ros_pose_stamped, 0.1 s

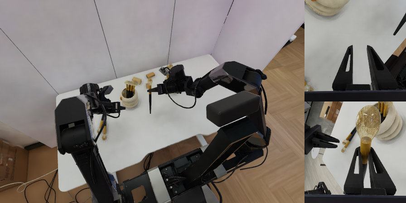R 397 27 194, 49 76 -42, 40 -63 -67, 13. L 372 192 156, 19 -65 -74, -52 -70 48, 25. Camera -44 193 802, 51 -21 -83, -37 -93 0
right_pose: {position: {x: 0.3973, y: 0.0268, z: 0.1942}, orientation: {x: -0.840, y: -0.071, z: -0.328, w: 0.425}}
right_gripper: {position: 0.0127}
left_pose: {position: {x: 0.3719, y: 0.1920, z: 0.1561}, orientation: {x: 0.904, y: -0.226, z: 0.181, w: 0.313}}
left_gripper: {position: 0.0246}

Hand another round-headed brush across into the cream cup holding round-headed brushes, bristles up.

right_pose: {position: {x: 0.4102, y: -0.0072, z: 0.2047}, orientation: {x: -0.840, y: -0.094, z: -0.371, w: 0.383}}
right_gripper: {position: 0.0000}
left_pose: {position: {x: 0.3889, y: 0.2114, z: 0.1448}, orientation: {x: 0.918, y: -0.221, z: 0.187, w: 0.272}}
left_gripper: {position: 0.0256}
